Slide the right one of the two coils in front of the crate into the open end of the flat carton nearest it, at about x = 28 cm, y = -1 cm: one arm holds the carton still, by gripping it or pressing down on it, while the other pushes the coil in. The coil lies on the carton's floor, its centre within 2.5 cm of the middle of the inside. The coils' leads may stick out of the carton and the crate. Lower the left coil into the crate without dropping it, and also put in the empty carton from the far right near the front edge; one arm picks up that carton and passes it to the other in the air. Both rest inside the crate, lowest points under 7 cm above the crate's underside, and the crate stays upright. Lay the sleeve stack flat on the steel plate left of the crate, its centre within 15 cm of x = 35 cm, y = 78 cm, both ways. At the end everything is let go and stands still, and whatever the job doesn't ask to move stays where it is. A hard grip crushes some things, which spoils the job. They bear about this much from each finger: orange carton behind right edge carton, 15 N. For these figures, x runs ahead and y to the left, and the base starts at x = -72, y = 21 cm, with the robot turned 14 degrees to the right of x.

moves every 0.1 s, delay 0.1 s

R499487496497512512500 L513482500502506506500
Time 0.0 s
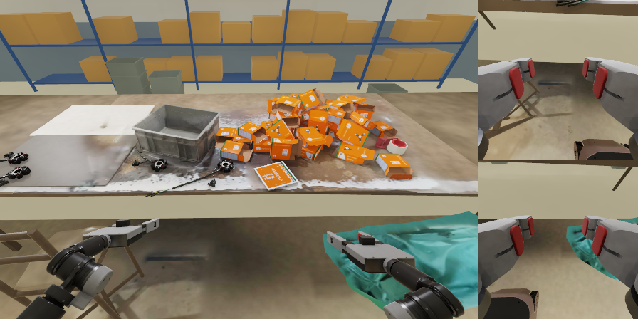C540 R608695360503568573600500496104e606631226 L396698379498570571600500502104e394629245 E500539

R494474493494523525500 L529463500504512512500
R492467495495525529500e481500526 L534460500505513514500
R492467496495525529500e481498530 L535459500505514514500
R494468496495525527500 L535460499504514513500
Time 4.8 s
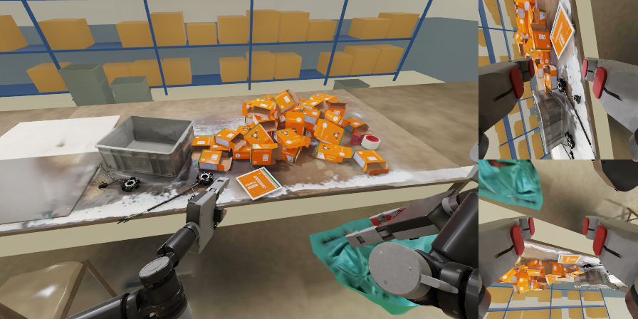C539 R601652343479591536414500450106e582597285 L485652380523547585487588455106e413622262 E500539

B518507481
B517507481
B517508481
B517508481
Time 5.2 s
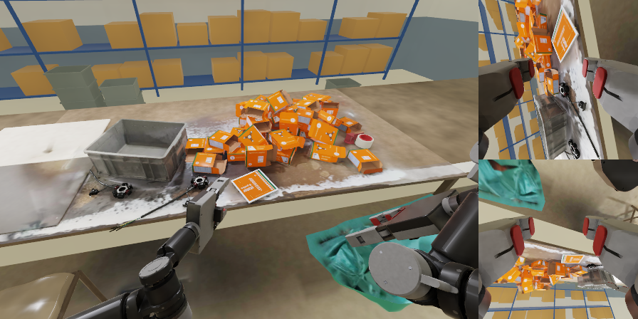C539 R601650343479591537413500451106e581595285 L486650381524547585486588455106e413621264 E500539

B517508481
B517507481
B517507481
B517507481
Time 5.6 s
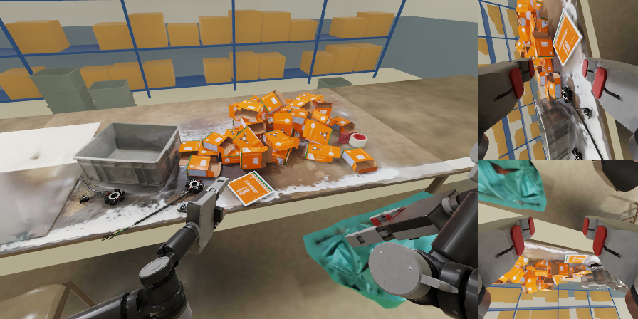C539 R601651347479591537413500450106e581595288 L486650384523547585486588455106e413621266 E500539

B517508481
B517508481
B517508481
B517507481
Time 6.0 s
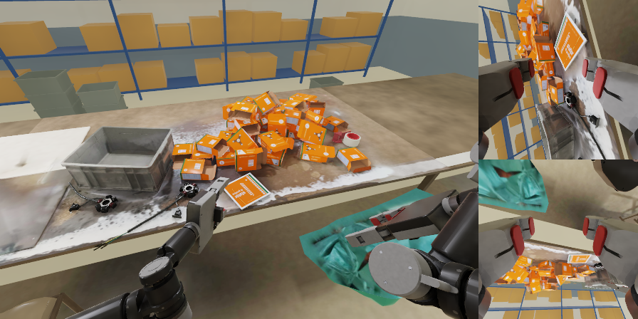C540 R601652341479591537413500451106e581597283 L486652380524547585486588455106e413623263 E500539

B517507481
B518507481
B518508481
B518508481
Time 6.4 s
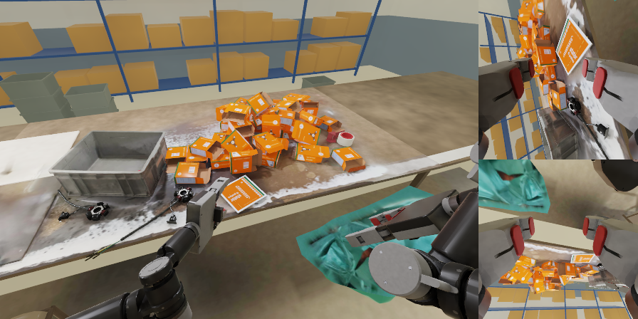C539 R600651343479591536414500450106e580596285 L484651380523547585487588455106e412622262 E500539

B517508481
B517508481
B517507481
B517507481
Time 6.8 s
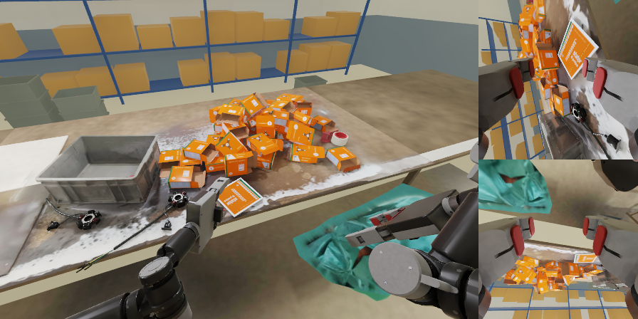C539 R602652344479591536413500450106e583596286 L486651382523547585487588455106e414622264 E500539

B517507481
B517507481
B517508481
B517508481
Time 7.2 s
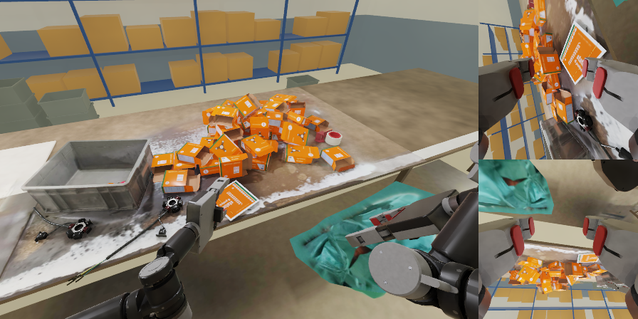C539 R601651345479591537413500451106e581596287 L486651383524547585486588455106e413621266 E500539

B517508481
B517508481
B517507481
B517507481
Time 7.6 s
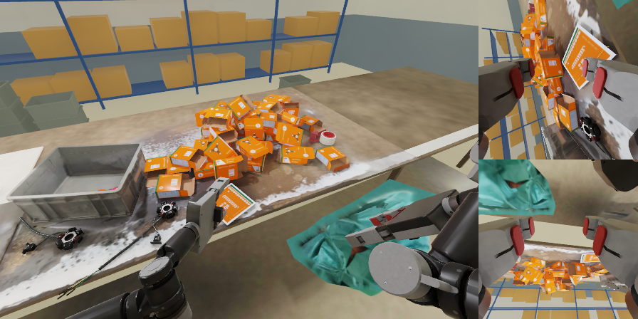C539 R602651346479591536413500450106e582596287 L486651383523547585487588455106e414622265 E500539

B517507481
B517507481
B517507481
B513505486
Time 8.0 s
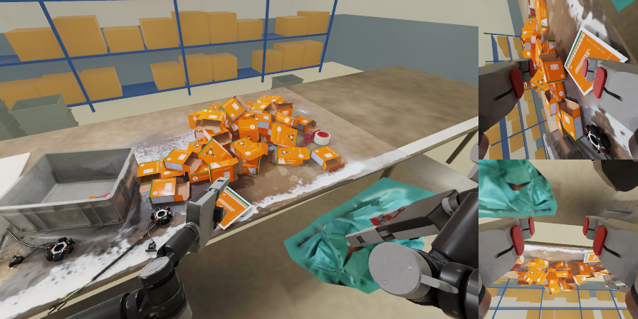C539 R602652343479591537413500450106e582596285 L486651381524547585486588455106e414622263 E500539

B508503491
hold
hold
hold
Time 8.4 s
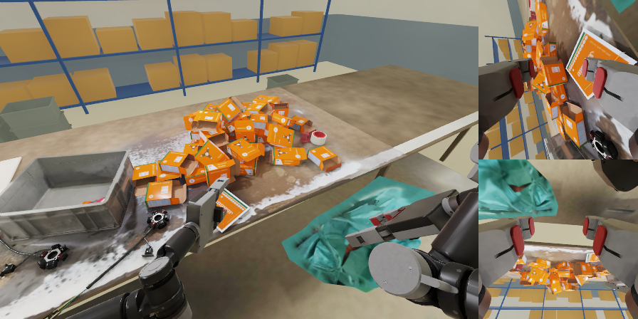C539 R600652344479591536414500450106e581596286 L484651381523547585487588455106e413622263 E500539

hold
hold
L503509515
L505517529
L504519534e515490509
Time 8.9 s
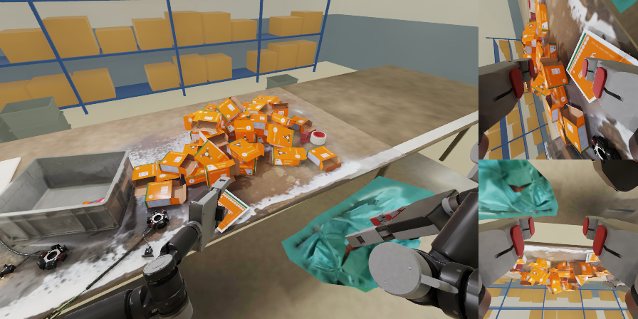C539 R600652344479591536414500449106e581596286 L486655386523547585486588455106e414620265 E500539

L505519535e518488511
L503518525
L503514518
L501514508
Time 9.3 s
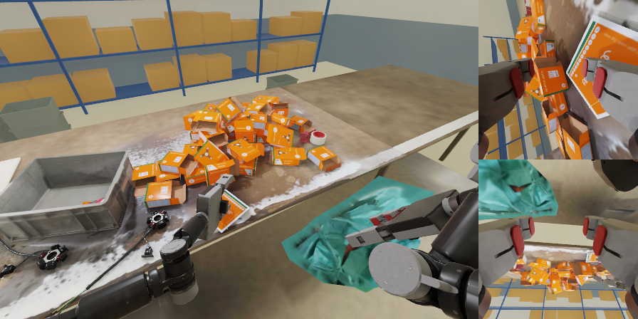C539 R600652344479591536414500449106e581596286 L488663398523547585487588455106e418617269 E500539

L499515501
L499515498
L499514496
L495508482
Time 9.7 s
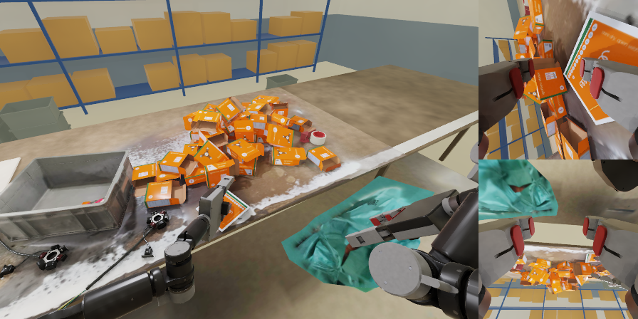C539 R600652344479591536414500449106e581596286 L488667398523546586486589457100e418617268 E500539

L491503468
L490504463
L490504463
L490504463e494516461
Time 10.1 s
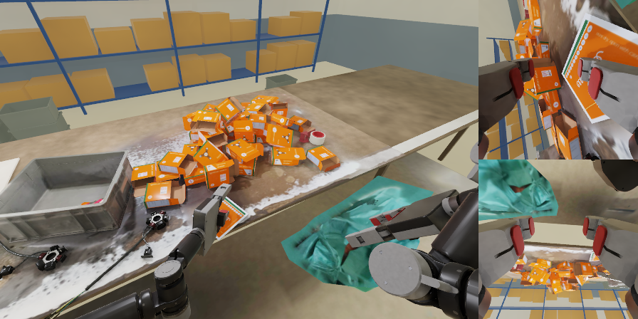C539 R600652344479591536414500449106e581596286 L485667384524545586487589457099e414624258 E500539

L490504463e498514458
L493493478
L497482492
L497481489
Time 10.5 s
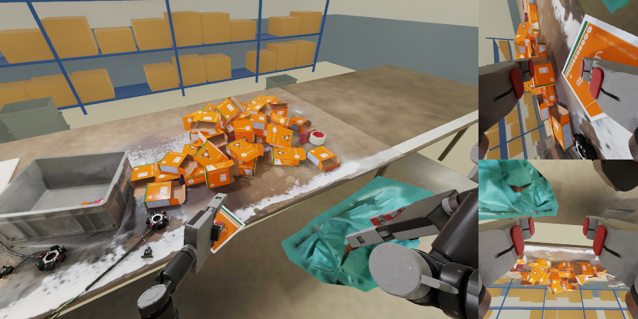C539 R600652344479591536414500449106e581596286 L480665374523547586487588455106e413628245 E500539

L496485481501500499500e505504473
L493495467502500499500e501506455
L490503456502499498500
L489505453503500499500
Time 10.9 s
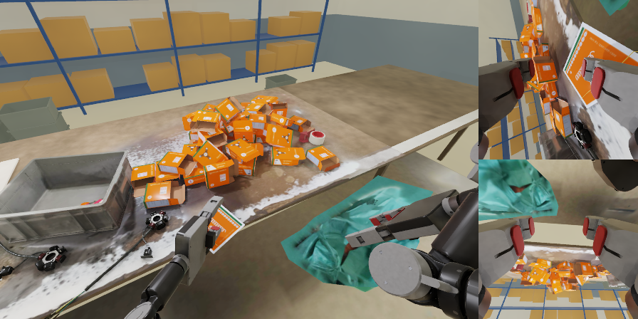C539 R600652344479591536414500449106e581596286 L477661361523544587488590457106e411629231 E500539

L489505452503501499500
L489505452502500499500e487492444
L489505453503500500500e491487443
L487506453502500500500
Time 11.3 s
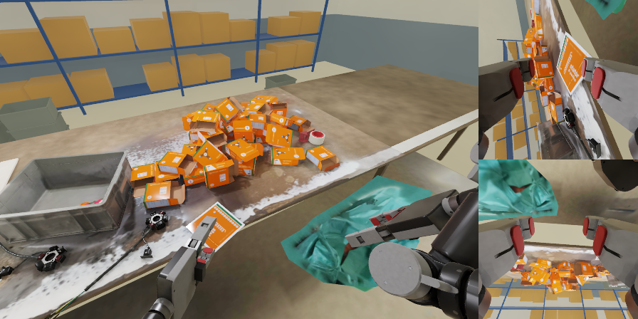C539 R600652344479591536414500449106e581596286 L474661341525538589490593463106e403628212 E500539

L488505453502500500500
L494502473
L499502493e499496491
Le503497494
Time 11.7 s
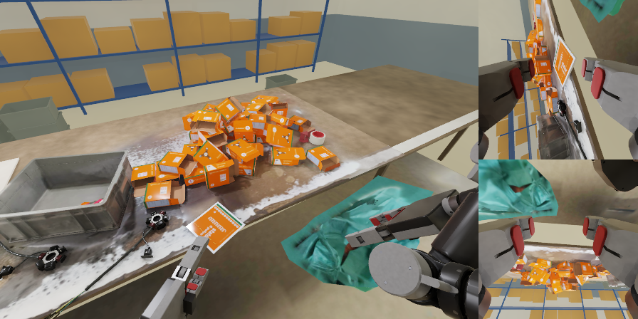C539 R600652344479591536414500449106e581596286 L471663329525536590490593465106e397624201 E500539

hold
hold
hold
L502516503504500499483
L504532506508500498483
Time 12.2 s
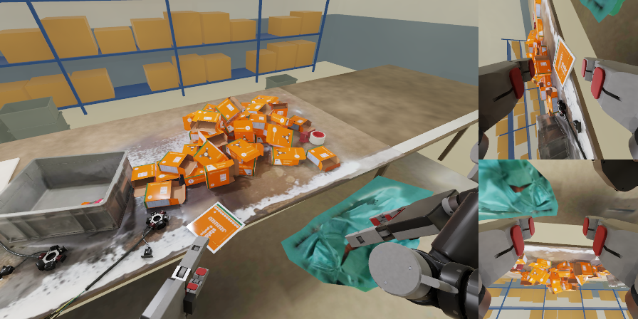C539 R600652344479591536414500449106e581596286 L472665329525533591493594467087e397625204 E500539

L503534507509501500481
L504532508508501500486
L505524512506501500489e512507528
L506518516504500500493
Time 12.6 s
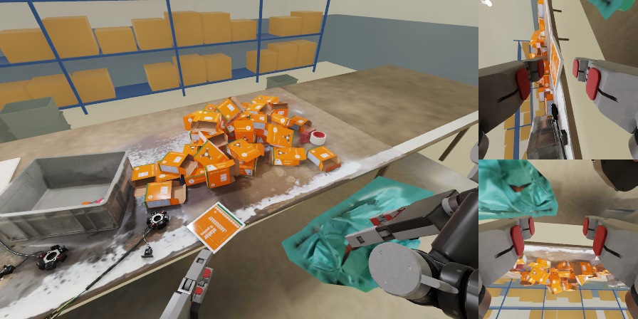C539 R600652344479591536414500449106e581596286 L473680332527524593493597478056e396629217 E500539

L506510521503500500496
L507503524501500500495
L507501524500500500496
L507500524500500500494
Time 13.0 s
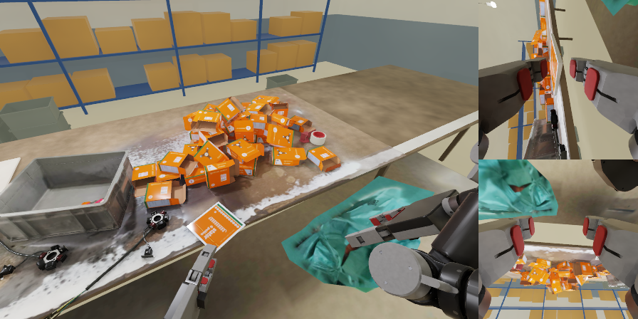C539 R600652344479591536414500449106e581596286 L476681342526520594493598481044e401630226 E500539

L506499524500500500496
L507499524
L504498514500500499491
L501496504500500499488
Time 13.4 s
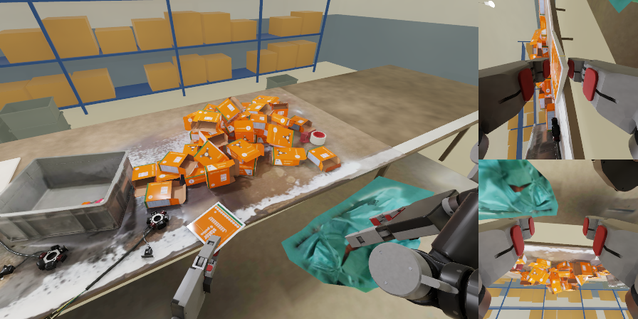C539 R600652344479591536414500449106e581596286 L478681351527520594493598481027e403630232 E500539

L500497500500500500490
L500497499500500500485
L500498499
L500498500
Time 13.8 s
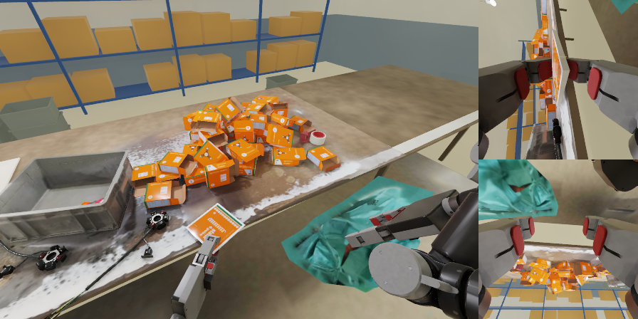C539 R600652344479591536414500449106e581596286 L478679351526520594495598481014e403630231 E500539

L500488499
L500478498
L499473498
L499472498
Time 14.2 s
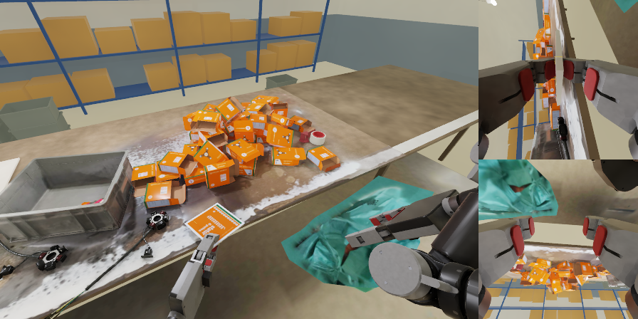C539 R600652344479591536414500449106e581596286 L477671351526520594494598481013e402630227 E500539

L499471499
L498469502501499499500
L497466505
L497463507
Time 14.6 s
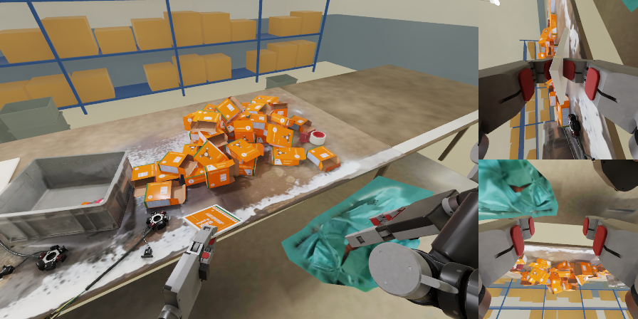C539 R600652344479591536414500449106e581596286 L476658352525520595494598481013e403630220 E500539

L496460508501500499500
L496461507
L496460507501500499500
L496459508
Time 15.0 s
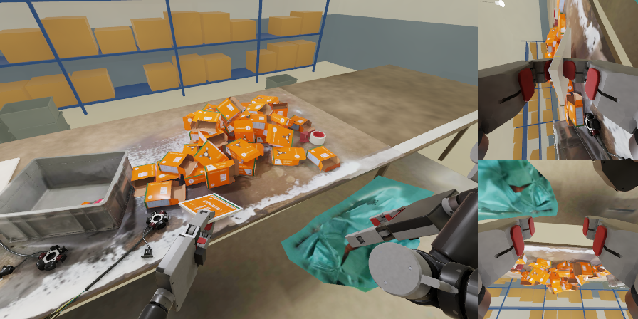C539 R600652344479591536414500449106e581596286 L475641355526518595493598483013e408628214 E500539

L498477505
L500496501
hold
hold
